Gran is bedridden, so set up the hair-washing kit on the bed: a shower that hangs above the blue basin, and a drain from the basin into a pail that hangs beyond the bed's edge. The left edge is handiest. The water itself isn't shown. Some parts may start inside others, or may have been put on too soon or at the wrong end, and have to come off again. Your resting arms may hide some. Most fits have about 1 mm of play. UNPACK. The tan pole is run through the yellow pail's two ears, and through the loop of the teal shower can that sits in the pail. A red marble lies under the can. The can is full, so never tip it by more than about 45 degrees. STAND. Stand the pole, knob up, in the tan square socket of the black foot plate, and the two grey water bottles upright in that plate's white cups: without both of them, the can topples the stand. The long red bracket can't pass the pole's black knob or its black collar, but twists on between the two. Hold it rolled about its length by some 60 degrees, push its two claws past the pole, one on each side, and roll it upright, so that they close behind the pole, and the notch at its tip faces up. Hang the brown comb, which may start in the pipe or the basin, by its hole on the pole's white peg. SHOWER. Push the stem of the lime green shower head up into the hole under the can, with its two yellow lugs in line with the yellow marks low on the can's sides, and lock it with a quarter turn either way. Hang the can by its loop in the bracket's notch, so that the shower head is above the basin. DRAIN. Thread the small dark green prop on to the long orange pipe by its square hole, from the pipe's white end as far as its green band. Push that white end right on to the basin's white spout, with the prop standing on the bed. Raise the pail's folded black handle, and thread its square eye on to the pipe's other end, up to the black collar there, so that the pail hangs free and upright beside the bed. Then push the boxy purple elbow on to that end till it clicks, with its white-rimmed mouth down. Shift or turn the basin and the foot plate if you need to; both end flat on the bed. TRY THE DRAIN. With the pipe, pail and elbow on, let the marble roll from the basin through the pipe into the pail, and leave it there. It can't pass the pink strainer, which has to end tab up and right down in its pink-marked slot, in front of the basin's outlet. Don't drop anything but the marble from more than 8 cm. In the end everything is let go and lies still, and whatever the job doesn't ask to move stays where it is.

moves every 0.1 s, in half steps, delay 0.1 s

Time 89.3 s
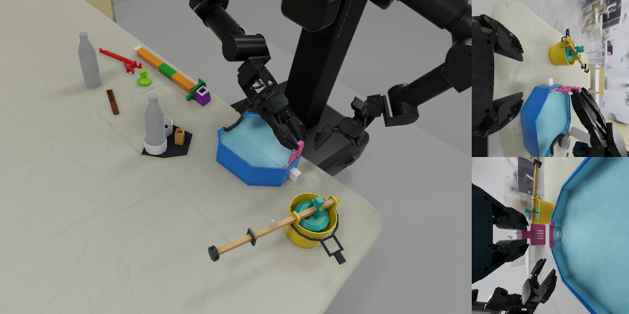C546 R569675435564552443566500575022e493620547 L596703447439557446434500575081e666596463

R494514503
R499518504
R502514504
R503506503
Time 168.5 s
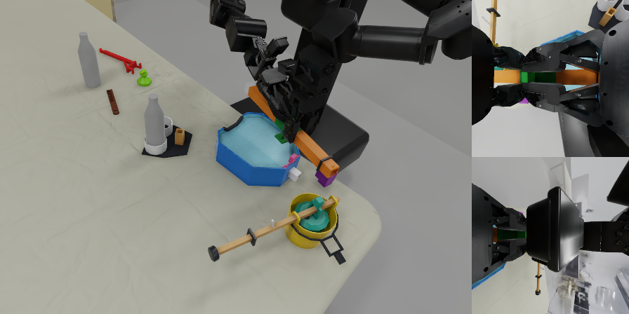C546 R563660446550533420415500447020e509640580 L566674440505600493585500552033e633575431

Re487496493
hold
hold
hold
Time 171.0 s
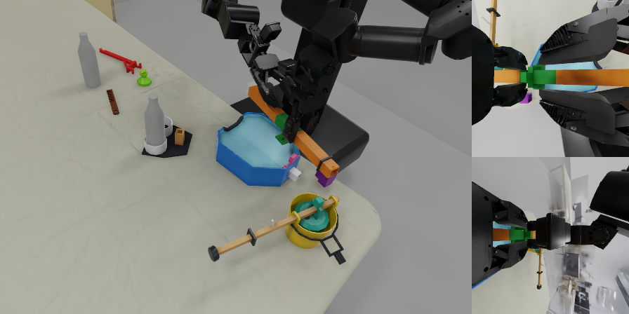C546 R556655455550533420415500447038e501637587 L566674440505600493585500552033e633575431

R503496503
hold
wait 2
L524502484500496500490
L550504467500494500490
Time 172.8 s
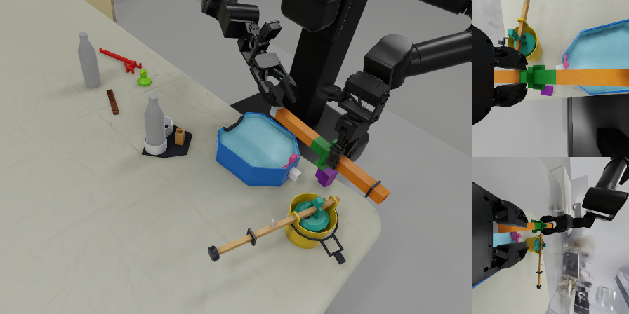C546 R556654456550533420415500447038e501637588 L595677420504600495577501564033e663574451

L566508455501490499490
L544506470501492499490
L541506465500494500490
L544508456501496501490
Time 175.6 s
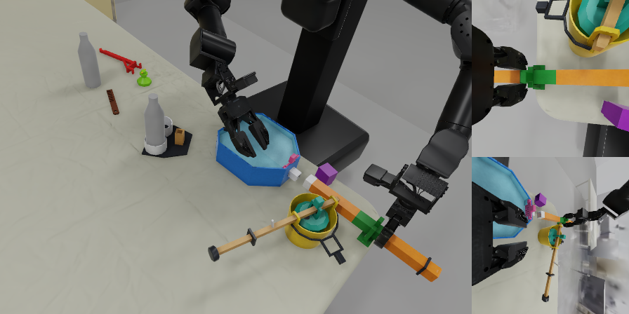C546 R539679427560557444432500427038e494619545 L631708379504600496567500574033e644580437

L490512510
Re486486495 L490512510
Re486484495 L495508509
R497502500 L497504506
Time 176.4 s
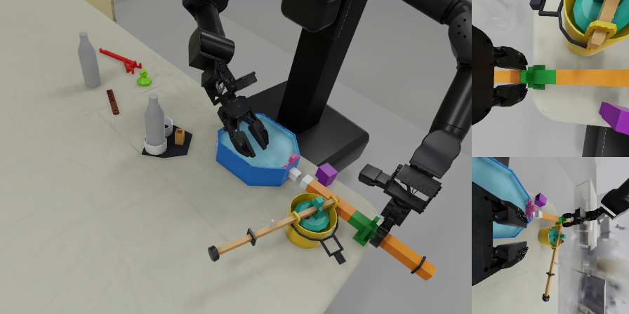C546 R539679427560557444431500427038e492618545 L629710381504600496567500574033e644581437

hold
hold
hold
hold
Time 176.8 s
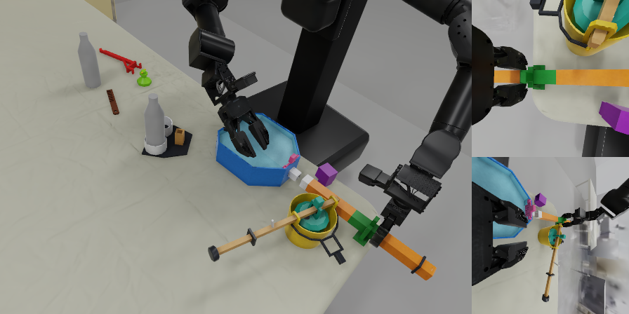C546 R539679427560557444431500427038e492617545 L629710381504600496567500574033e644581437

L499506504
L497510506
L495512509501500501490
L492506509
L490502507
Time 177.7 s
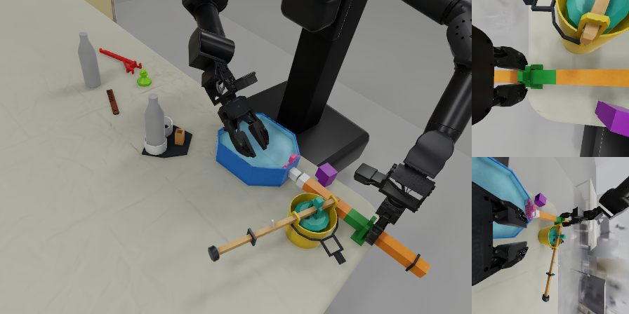C546 R539679427560557444431500427038e492617545 L627712384504600497567499575033e643581436

L500498497
L500498497
L500498497
hold
L496496496
L491496497
L494498500
L499500501
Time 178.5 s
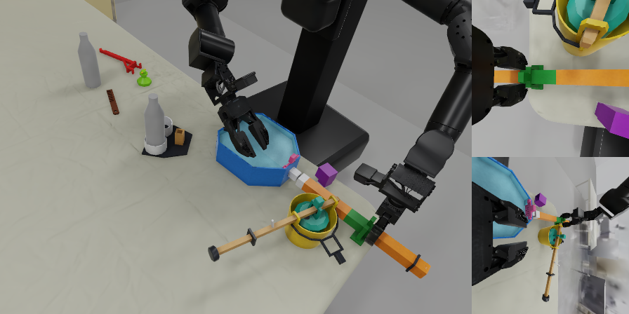C546 R539679427560557444431500427038e492617545 L626711383503600497567500575033e643581436

hold
hold
L500500503
L497502506
L496502507
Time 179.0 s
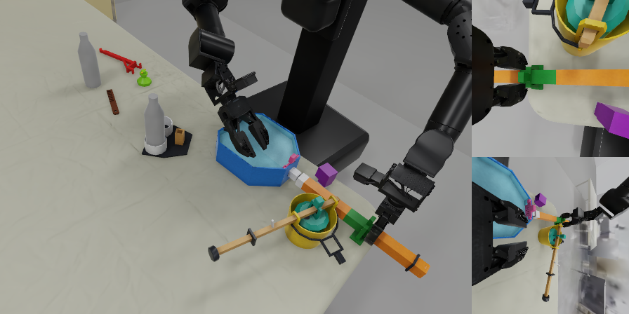C546 R539679427560557444431500427038e492617545 L626711383504600497567500575033e643581436

L493500507
L492498506
L489498509
L488500507
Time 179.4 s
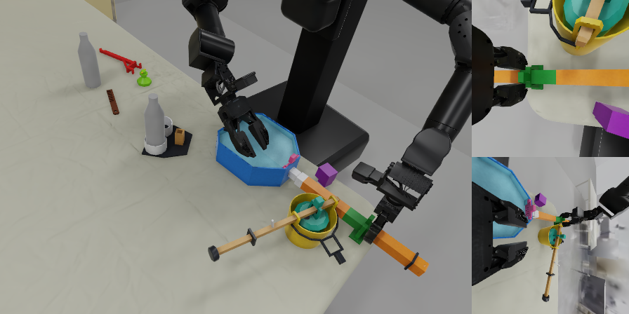C546 R539679427560557444431500427038e492617545 L626711385504600497566500575033e644581437

L490500505
L494500503
L494500503
L493500502
L493500502
L494500503
L494500503
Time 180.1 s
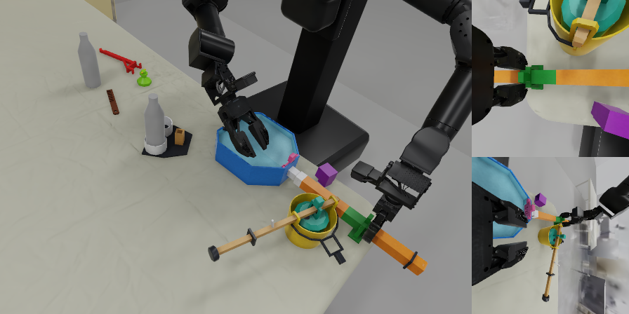C546 R539679427560557444431500427038e492617545 L625711385504600497567500575033e644581437

hold
hold
hold
L497502503
L493502507
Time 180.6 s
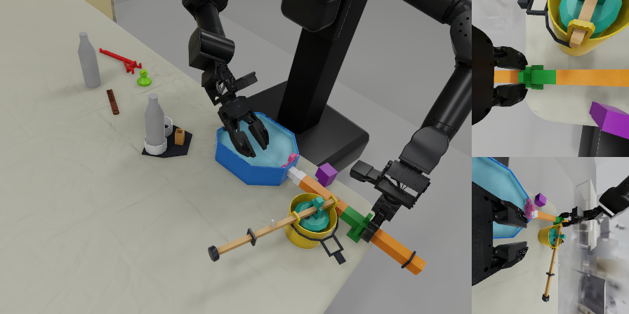C546 R539679427560557444431500427038e492617545 L624711386504600497567500575033e644581437

L493502507
L492500509501498501490
L495500509
L495500509
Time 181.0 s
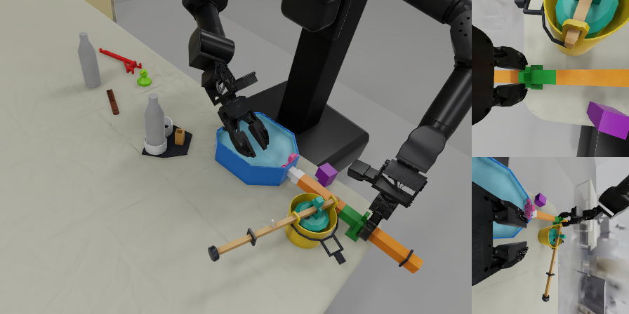C546 R539679427560557444431500427038e492617545 L623712387504600498566499575033e645580437

L493498507
L490498507
L492498506
L492498506
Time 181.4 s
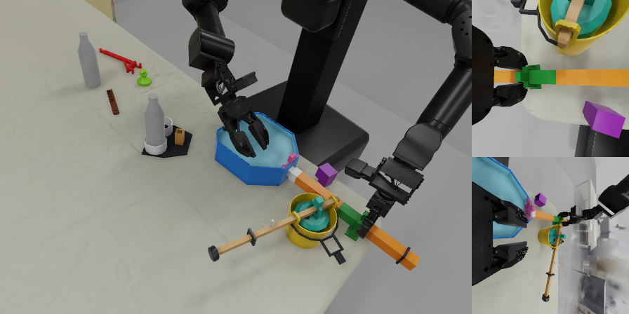C546 R539679427560557444431500427038e492617545 L621712389503600498566499575033e645580437

L493498507
L493500504
L495500506
L492498509
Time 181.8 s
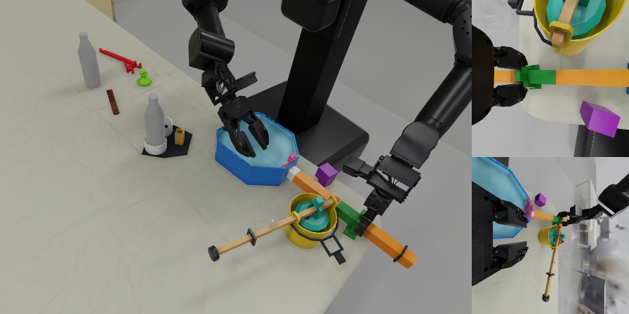C546 R539679427560557444431500427038e492617545 L620711390503600498566499575033e645580437

L492498506
L496500504
L496500502
L500500500
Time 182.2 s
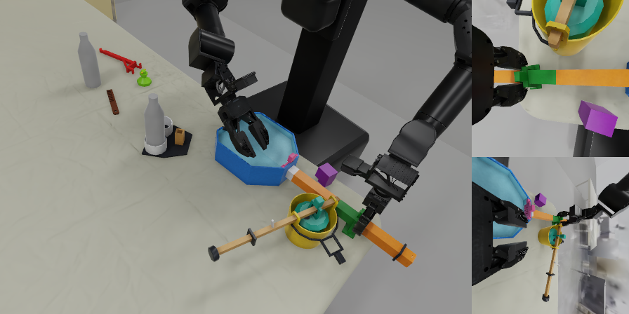C546 R539679427560557444431500427038e492617545 L619711391504600497566499576033e646580437

hold
hold
hold
hold
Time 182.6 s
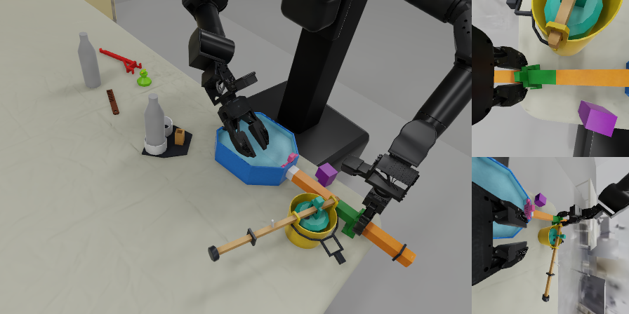C546 R539679427560557444431500427038e492617545 L619711391503600498566500575033e646580437

L500500500500500500520
L500500500500500500520
L501500501500500500518
L504502501499500499509
hold
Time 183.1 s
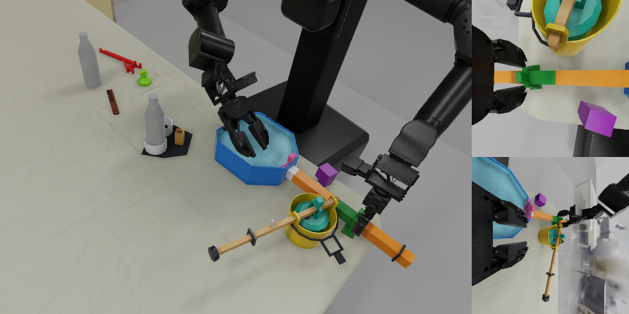C546 R539679427560557444431500427038e492617545 L619711390503600497566500575050e646580438

hold
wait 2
L499470501
L497440503
L491424495
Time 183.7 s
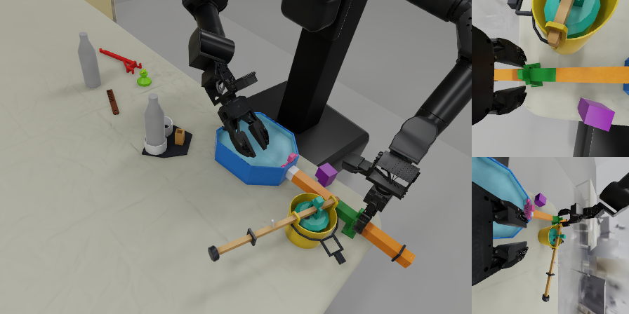C546 R539679427560557444431500427038e492617545 L620708392505600498566498575051e648578439

L489422495
L490452493
L490484493
L496498499
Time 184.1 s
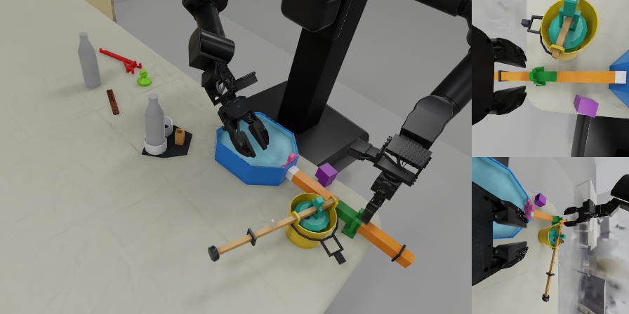C546 R539679427560557444431500427038e492617545 L619696391504600497566500575051e656575444

hold
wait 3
R477492519500506500540 L481478488500500500491
R456486538500512500540 L467458477500500500491
R448482547499514499535 L452448469499500501492
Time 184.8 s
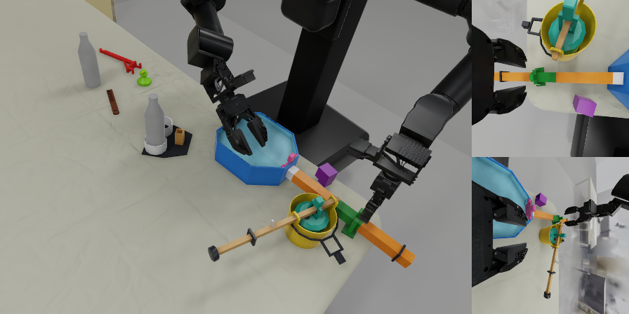C546 R535678429558557442429500430056e489618548 L617694390504600498566499575048e656575444

R476482532497506497518 L465466478
R476482532499508499507 L464464480
R465480541499512499500 L460456479
R452480548499514499500 L447446469
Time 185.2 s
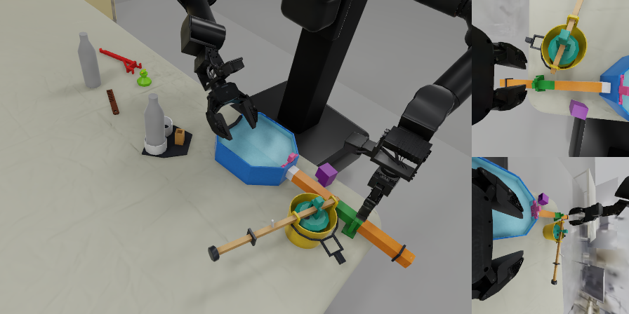C546 R526675437553557437424500435083e483619559 L611686386505600498565499576043e654574442

R471484531499508499500 L463462479
R473484529500508500500 L465466478
R460482539499512499500 L463462479
R449482548497516500500 L448452473
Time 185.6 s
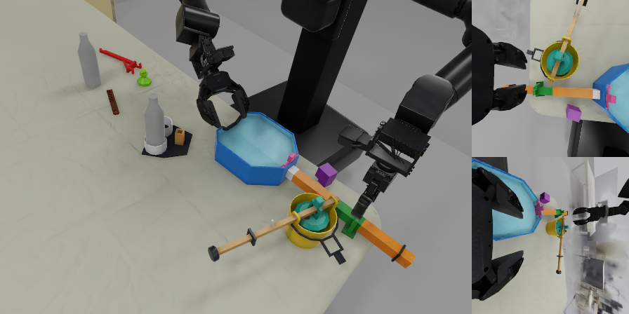C546 R518672444548556433419500442083e478619570 L603677382504600498566499576043e651574440

R470486532500510500500 L465468481
R474486531499508499500 L465472481
R459484538497514500500 L461468480
R445488550500518500500 L448460476500498503500
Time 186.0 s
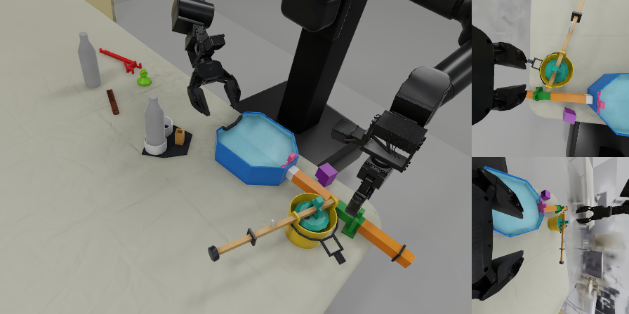C546 R509669452541556428414499450083e475618580 L596670378504600497566499576043e647573438

R471488531499510499500e503504544 L466474484
R470488529499512499500e507506542 L467478486500496503500
R459490541499516499500 L461476486500492506500
R444490549500518500500 L450470480500492508500
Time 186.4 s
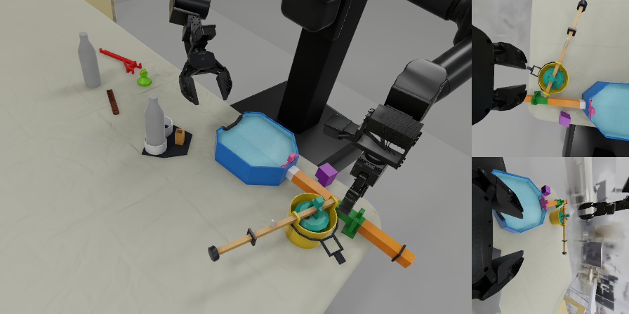C546 R500667460533555424409499459083e475617591 L588665375502600498563500577043e643572435

R467492529499512499500 L468480487500494506500
R467490529497512500500 L471486490502490507500
R457492540499518499500 L467488491502486510500
R445492547500520500500 L460484487500484511500
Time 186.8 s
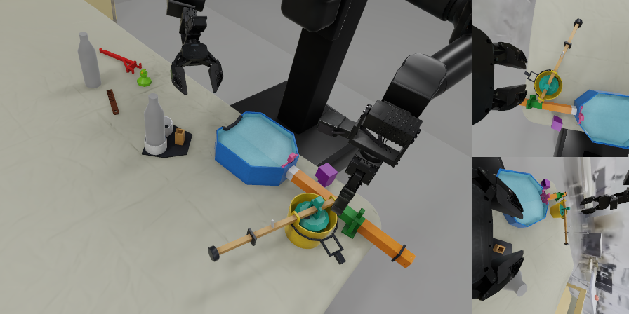C546 R491666467525555420405499470083e475615601 L581661372497600499558503582043e639572433

R468492531499512499500 L473488491500490508500
R466494531497514500500e513498539 L477490492500490508500
R456494538497518500500e514494546 L474492492500484511500
R445496547500522500500 L469492493502482513500e496510499
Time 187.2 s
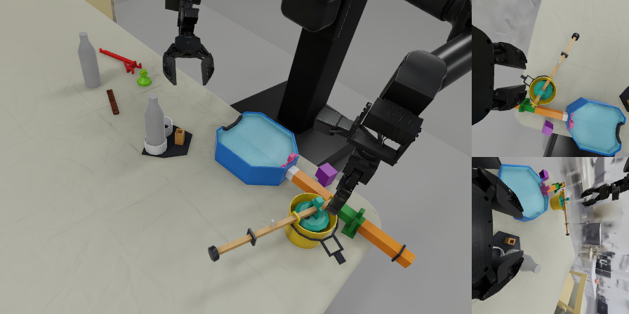C546 R481665475515554417402499481083e476612610 L575659370490599498549507587043e637572432

R466494531500514500500 L479496496502490510500e497510500
R466496531499514499500 L486502500502492507500
R456496538497520500500 L490502499502490507500
R442498547499522501500 L487500499502490507500
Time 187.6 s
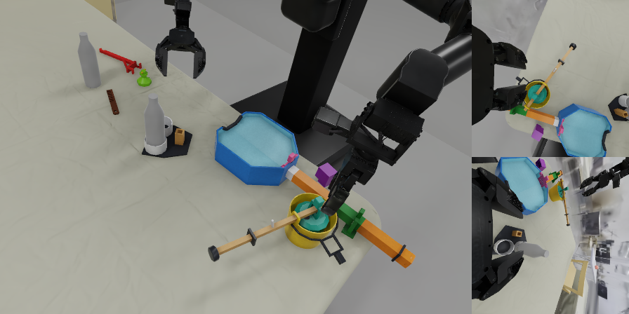C546 R472664482504553416400499495083e477609618 L571657369483599498541509591043e637573432

R468498531499512499500 L493502502502494504500
R463500531500516500500 L492502500502494504500
R452500540499522499500 L489500500502492507500
R445500547500524500500e514484535 L487500499502490507500
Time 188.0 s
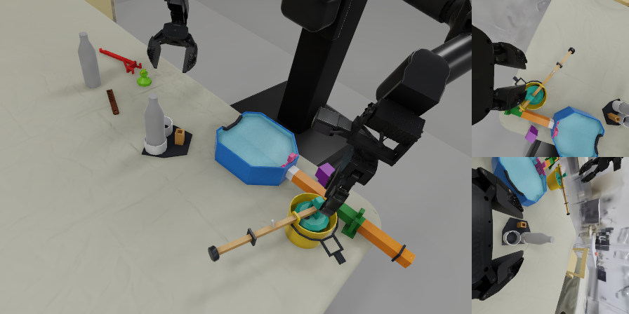C546 R462663490492553415400499508083e478605625 L569657369479598497536510593043e637573432

R466502531500514500500e514494524 L492500500502492504500
R466500531499514499500 L489502500500488508500
R452500540497520500500 L480502501502484513500
R439504547500524500500 L483504501503482514500
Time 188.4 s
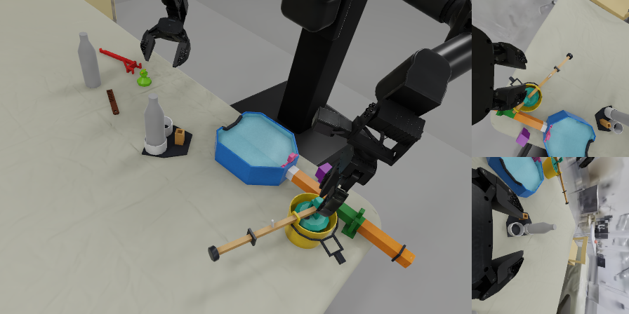C546 R453663497481552417402499521083e480601630 L566657368474596495527512596043e637573432

R460506534500516500500 L487504499502486510500
R457504534500516500500 L490506502502486510500
R450506541500520500500 L484506502502484513500
R439506547500522500500 L486508503502482513500
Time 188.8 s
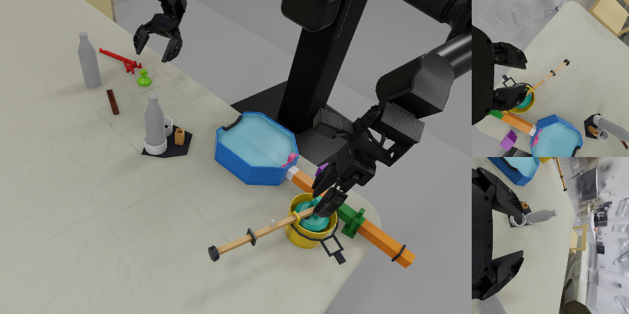C546 R443663505470551420406499535083e480597633 L563657368466594493515513598043e638573433

R463506531500514500500 L492506503503488508500
R461506532500512500500 L492508506503488508500
R452506540499516499500 L490512502502482513500
R438508549500520500500e510496512 L489514506503482514500
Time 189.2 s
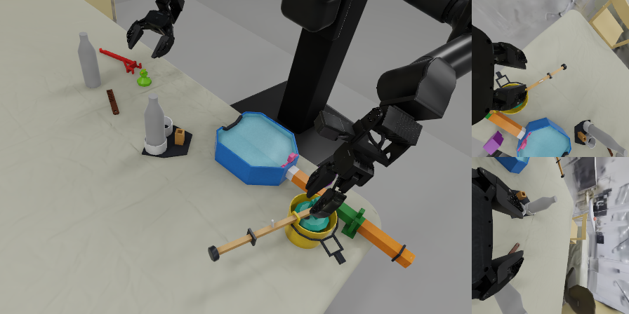C546 R434664512461551423411500545083e481594635 L560658368459591489502513599043e639573433

R463508531500512500500e510504510 L495510506502490507500
R466508528500510500500 L490516507502484513500
R459508532500512500500 L483526509503472520500
R449510540500514500500 L492542517505468521500
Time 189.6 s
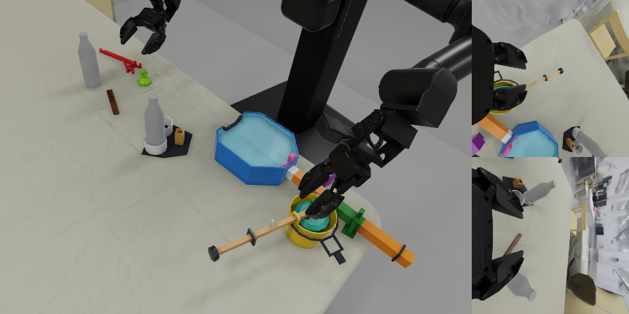C546 R425665519454551427416500554083e482593637 L557661368452586484488512599043e642574435

R449510540500514500500 L494550521504470523500
R445512541500512500500 L505554524506476517500
R441514543500510500500 L512552525506482511500
R438516546500510500500 L508546521503484511500
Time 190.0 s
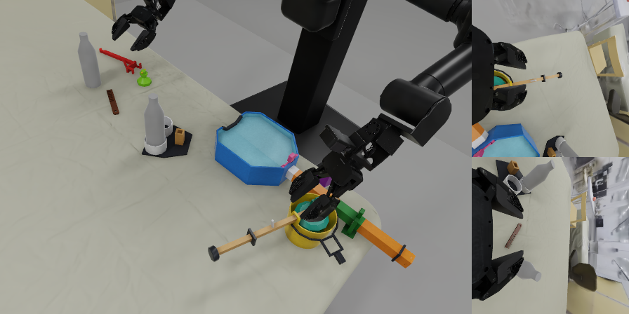C546 R414667527448550431421500561083e482593637 L556669371443579475467506594043e646575437

R461512530500506500500 L509534517502490507500
R461512527 L512542519502490507500
R451516531499502501500 L511550521503484511500
R438522543e510530493 L517568532506482511500
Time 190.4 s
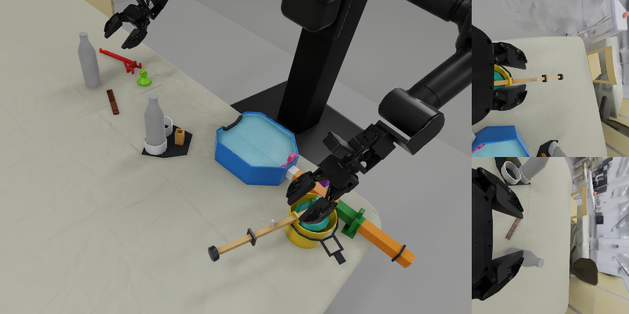C546 R405670533446550433422500563083e482594637 L557675374440574469458503591043e647577438

R461518530e510524495 L511548524504488507500
R458522524 L506524517
R451530523 L499504504
R451540528 L499502504
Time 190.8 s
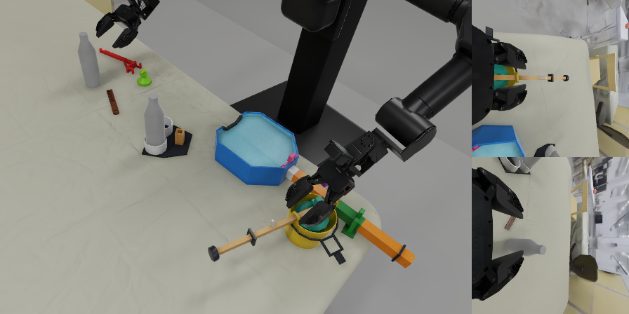C546 R396674539445550433423500564083e484599635 L558682377439572467452499587043e647578438

R467526521 L500502503
R479526511 L501502501
R485530505 L500502500
R487532502
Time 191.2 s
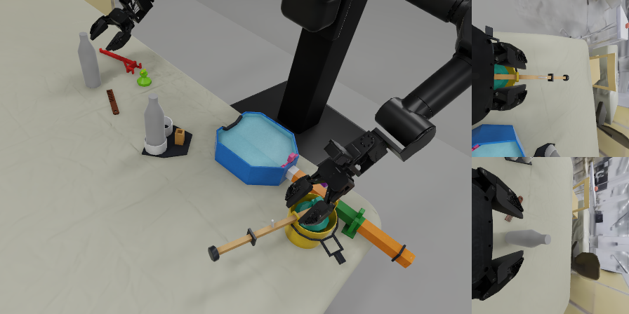C546 R389680542444550434423500564083e484605631 L558682377439572467452499587043e647578438

R487524502
R490518502
R493518502
R494516500
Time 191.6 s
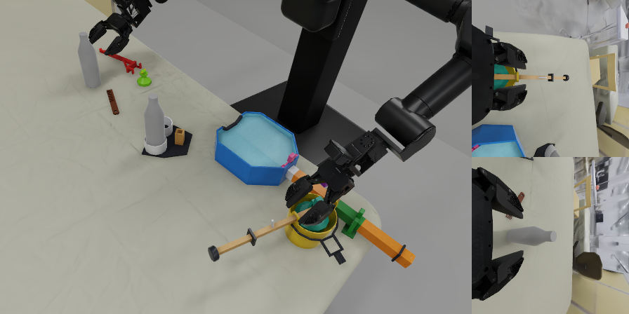C546 R387685543444550434423500564083e484609628 L558682377439572467451499587043e647578438

R494514500
R494514500
R496512499
R499508499
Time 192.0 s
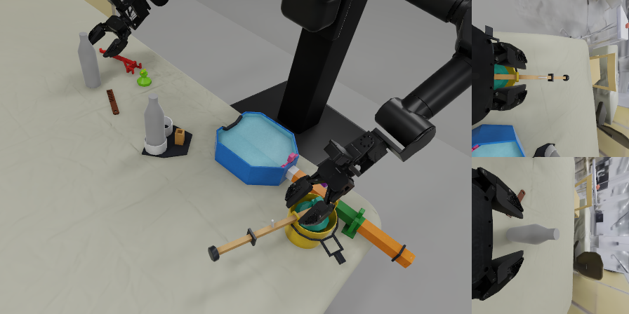C546 R386688543444550434423500564083e484611626 L558683377439572467451499587043e647578438

hold
hold
R503502497
R503502497
hold
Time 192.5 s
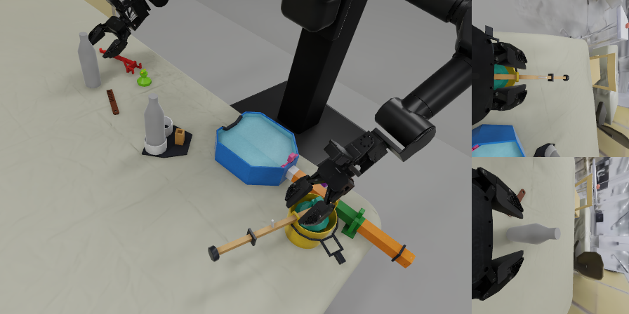C546 R385688543444550434423500564083e484612625 L558683377439572467451499587043e647579438

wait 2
R491512486499502499500 L490516496499500499500
R484520476 L481528491
R485516481 L483526495
R484510488 L487520493499502499500
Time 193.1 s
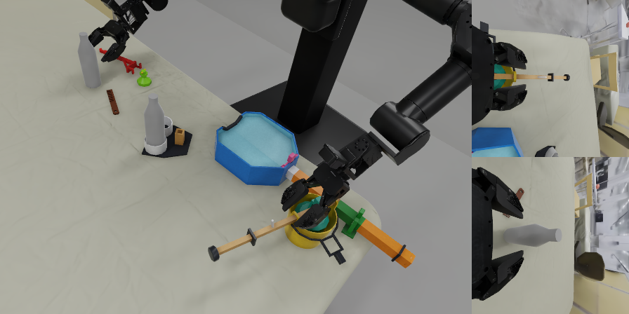C546 R384691540444550433424501565083e483614621 L556686376439572467452500587043e644581437

R484510488 L488518492
R488512486 L487516493
R491508492 L491512495
R493508493 L493510496
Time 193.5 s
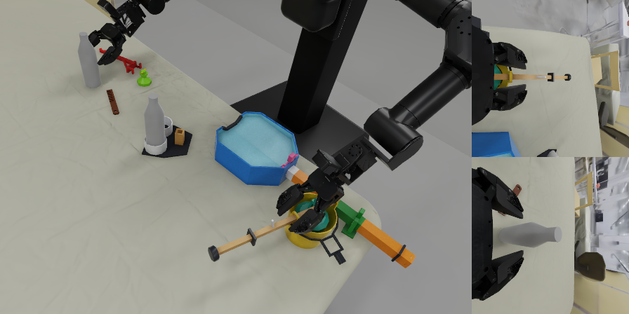C546 R381693537444550434424501565083e482617616 L553689375440572467452501588043e640583435

R491508492 L493510496
R491506492 L490510496
R488506492 L490510496
R493504493 L493506496
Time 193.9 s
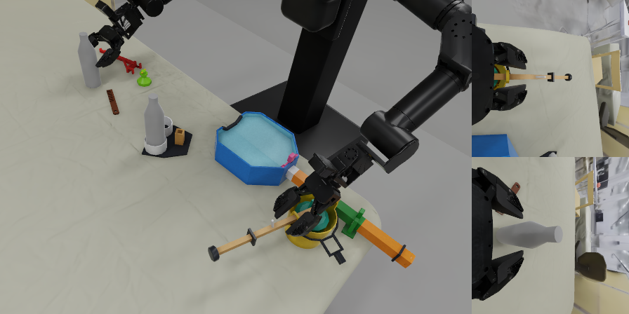C546 R380694535444550434424501565083e481618613 L552691374440572467452501588043e638585435

R497502497500502500460 L499504499499500501460
R499500501500502500460 L500500500499500501460
R500500500500500500460 L503502500500500500466
R500502500501500499460 L501500499500500500485
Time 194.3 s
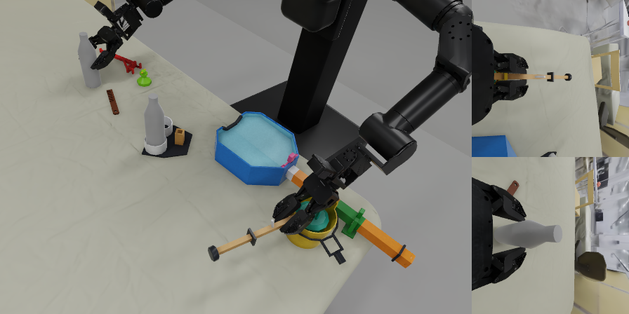C546 R379694535444550434424500565063e481618611 L551692374439572466452501588014e637585434

R501502501501500499460 L500500500500500500487
R501502501500500500460 L501500499500500500487
R501502501500500500460 L501500499500500500487
hold
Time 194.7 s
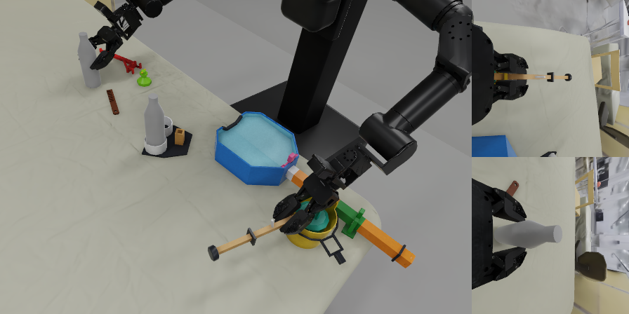C546 R379694535444550434424500565061e481618612 L551692374439572467452500588014e637585434

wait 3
R501472499 L493500513500514500490
R501444499 L488500527500530500490
R516432480 L484500534500536500490
R525424455495498506490 L486500536500536500490
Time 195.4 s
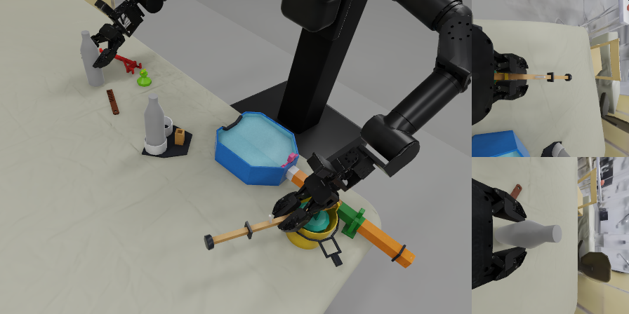C546 R381692536445553436425501566061e481615616 L550692377435572475465501594014e637586434

R545444443493498504490 L487500526500524500490
R549460445496498504490 L486500512500512500490
R549464445 L485498510500510500490
R527464460496498504490 L486498509500508500490
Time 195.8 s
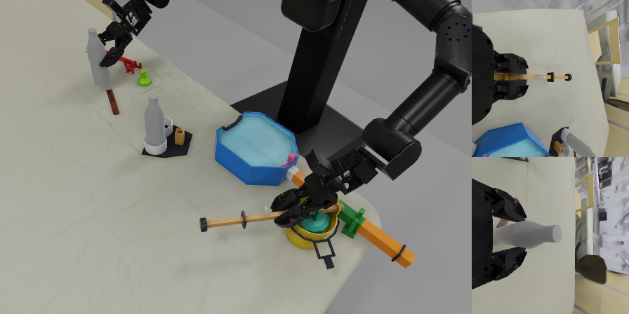C546 R392686528445553436424501565061e483613622 L548692381432572485479501598014e636586434

R527464460493500504490e513510504 L482498505
R534466458496502504490e516512504 L477498504
R549464442494498503490 L473496502
R528462455495498506490 L477496504
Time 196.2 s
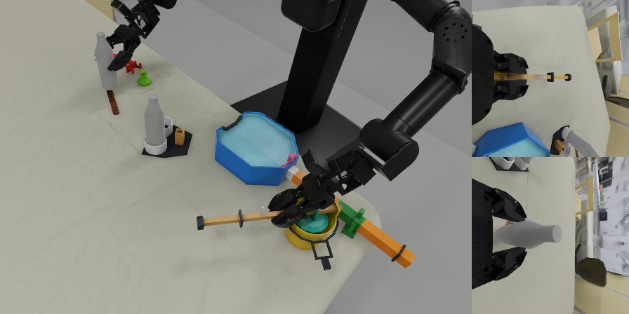C546 R401685521445553436424501565061e485615623 L546692381433573486481501598014e634587433

R528464458495500506490 L473496502
R540468455496500504490 L467496500
R555468442494498503490 L460496498
R534468455494500503490 L469494501
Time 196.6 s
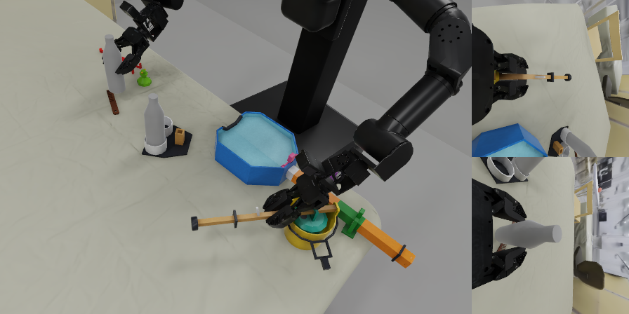C546 R410682514444553436424500565061e487616623 L542693380433573486481501598014e632588433

R533468456494500503490 L470496500
R538466453496500504490 L465496497
R553464440494498503490 L459494497
R532466454493498504490e514520485 L470494497
